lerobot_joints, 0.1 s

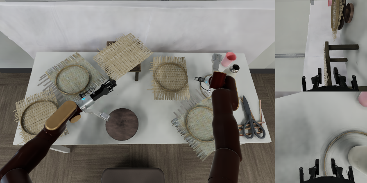R joints 62 29 -38 -34 61 55 -14, 652 -428 44, 47 -12 -87, -24 -97 0, 29. L joints -42 44 62 -73 39 -23 21, 567 98 145, 65 -76 0, 0 0 -100, 29. Camera 150 -7 994, 40 -2 -91, 1 -100 3
{"right_j1.pos": 61.7, "right_j2.pos": 29.4, "right_j3.pos": -38.3, "right_j4.pos": -34.3, "right_j5.pos": 60.5, "right_j6.pos": 55.5, "right_j7.pos": -14.5, "right_grip.pos": 44, "left_j1.pos": -41.7, "left_j2.pos": 44.0, "left_j3.pos": 62.2, "left_j4.pos": -73.5, "left_j5.pos": 38.8, "left_j6.pos": -22.8, "left_j7.pos": 20.6, "left_grip.pos": 44}

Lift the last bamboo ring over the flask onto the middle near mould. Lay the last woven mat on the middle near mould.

{"right_j1.pos": 61.8, "right_j2.pos": 29.2, "right_j3.pos": -38.3, "right_j4.pos": -33.9, "right_j5.pos": 60.1, "right_j6.pos": 55.4, "right_j7.pos": -14.2, "right_grip.pos": 45, "left_j1.pos": -42.2, "left_j2.pos": 44.0, "left_j3.pos": 61.9, "left_j4.pos": -72.9, "left_j5.pos": 38.4, "left_j6.pos": -23.0, "left_j7.pos": 20.2, "left_grip.pos": 46}
